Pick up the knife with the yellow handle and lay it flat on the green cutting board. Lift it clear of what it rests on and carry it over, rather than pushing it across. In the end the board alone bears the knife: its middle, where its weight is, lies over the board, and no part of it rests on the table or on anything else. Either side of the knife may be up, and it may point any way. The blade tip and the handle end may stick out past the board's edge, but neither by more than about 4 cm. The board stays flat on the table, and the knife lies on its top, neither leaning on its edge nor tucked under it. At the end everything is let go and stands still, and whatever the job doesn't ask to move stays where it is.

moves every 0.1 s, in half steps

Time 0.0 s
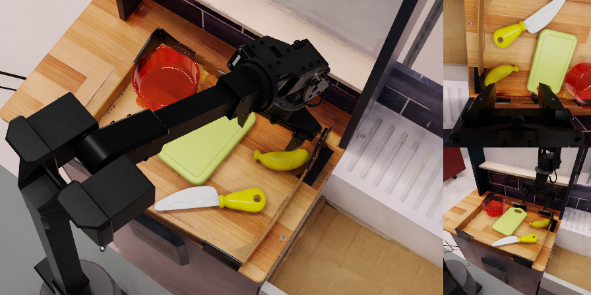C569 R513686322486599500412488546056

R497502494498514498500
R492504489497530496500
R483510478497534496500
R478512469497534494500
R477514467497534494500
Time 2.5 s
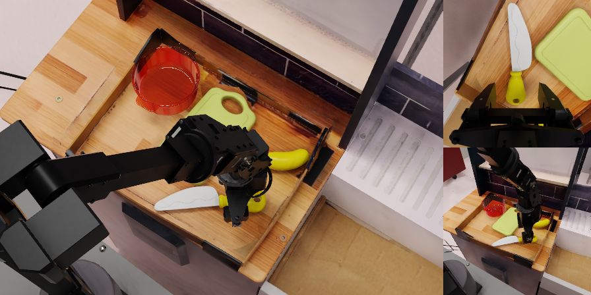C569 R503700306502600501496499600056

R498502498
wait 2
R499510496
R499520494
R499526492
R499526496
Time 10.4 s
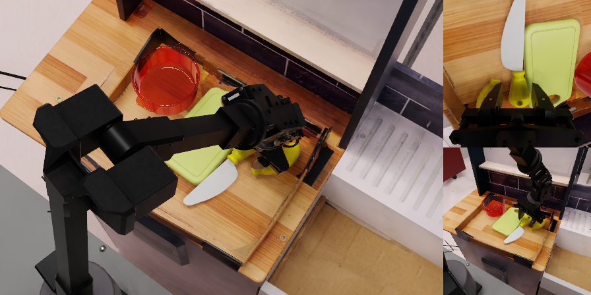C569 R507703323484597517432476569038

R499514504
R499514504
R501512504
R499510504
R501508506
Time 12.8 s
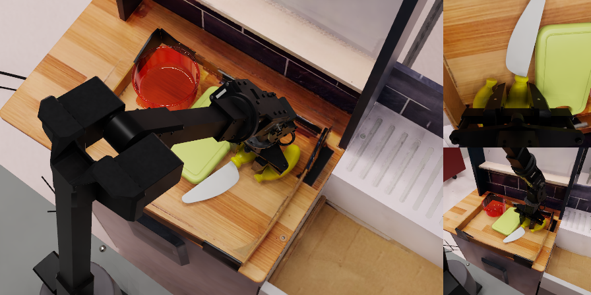C569 R508707322493599509426488566029

hold
hold
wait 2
R498492502
R498484502
R498470502495500493490
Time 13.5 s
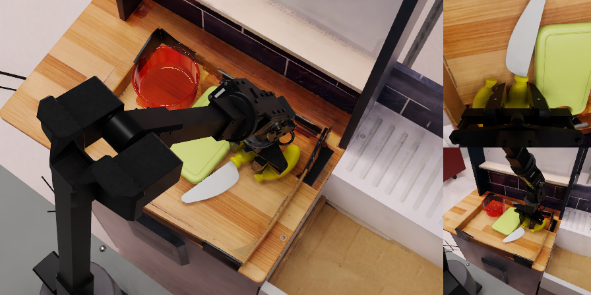C569 R508707322493599509426489567029

R499462504491502489490
R496456515492502487490
R493460521492502487490
R496472519499500490490
R502482512
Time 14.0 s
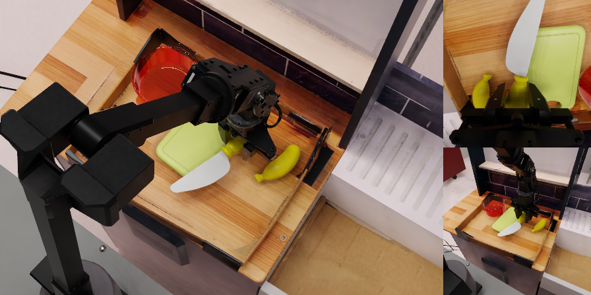C569 R505701323500600500427500569029

R505488505
R505490505
R505490505
R505490505
R504492503
R502496502
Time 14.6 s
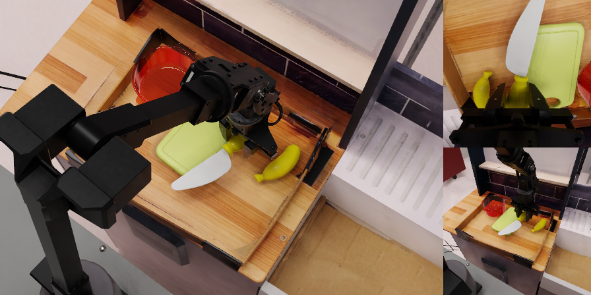C569 R506700324501600501428500569029

hold
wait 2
R488492520500504500490
R479486537500508500490
R482490533
R487508522500500500490
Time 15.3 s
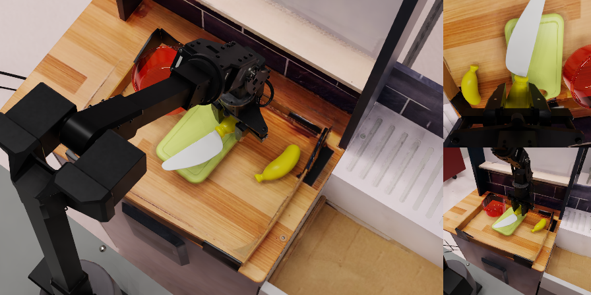C569 R503698329501600501431500572029

R488522516
R488526518500502500490
R490526515
R493522511
R495518511500502502490
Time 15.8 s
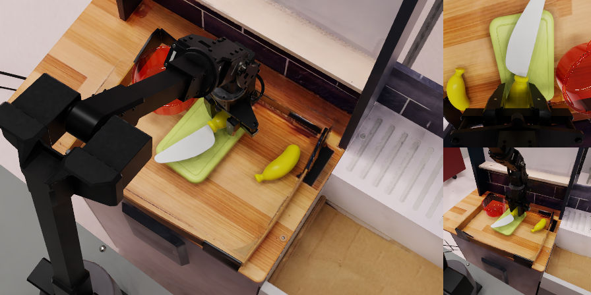C569 R501701332501600501432500573029

R497514506
R499514504
R499518504
R498522502
R498518500
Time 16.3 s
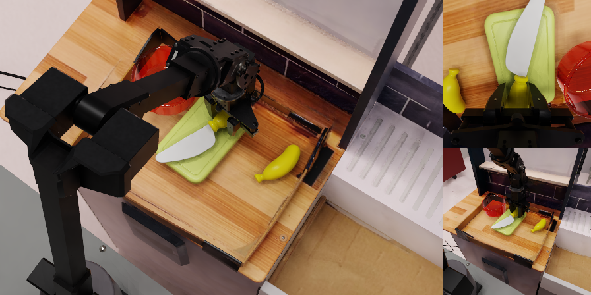C569 R501703333502600501432500573029

R498512500
R498508500
R498508500
R498508500
R498508500
R498506498
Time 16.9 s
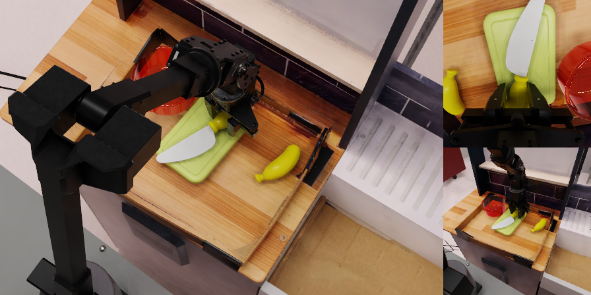C569 R501704333502600501432500573029

R498504500
hold
R500502500500500500514
R500502500500500500514
R500502500500500500512
hold
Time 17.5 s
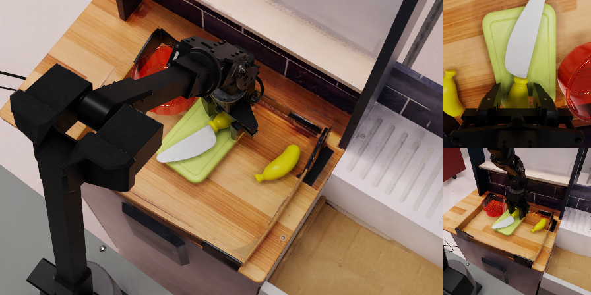C569 R501705333502600501432500573042

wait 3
R500486500
R500474500
R500452500
R500428500
R503422504502500498514
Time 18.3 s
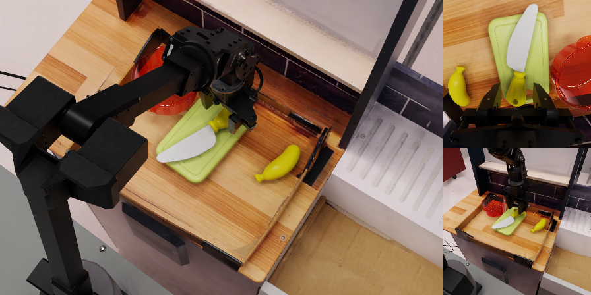C569 R500696333500600500432500573045

R504426503502500498514
R502446502502500498508
R504460501
R504478497
R504488497
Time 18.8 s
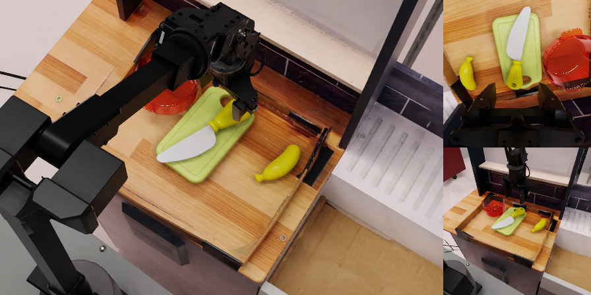C569 R500687333501600501432500573056

R502494498
R502494498
R502494498
R502496500
hold
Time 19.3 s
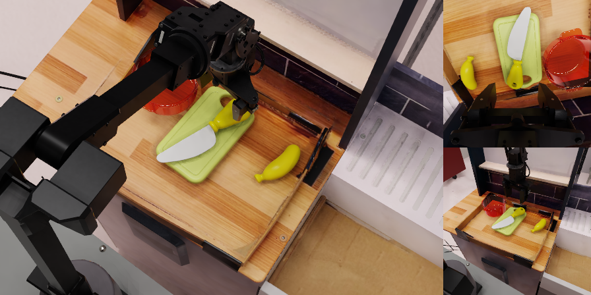C569 R500686333501600501432500573056

hold
hold
hold
hold
hold
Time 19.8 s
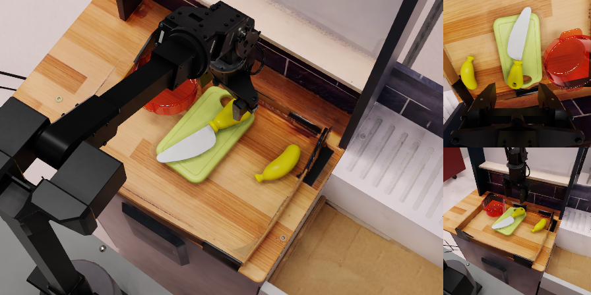C569 R500686333501600501432500573056

hold
hold
hold
hold
hold
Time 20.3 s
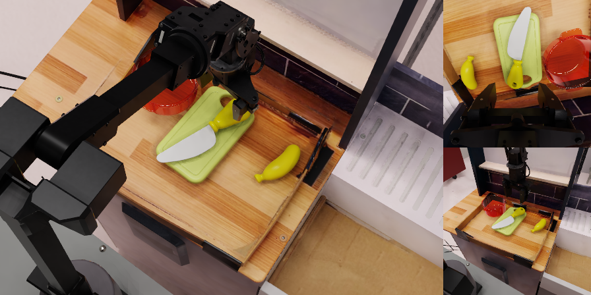C569 R500686333501600501432500573056

done
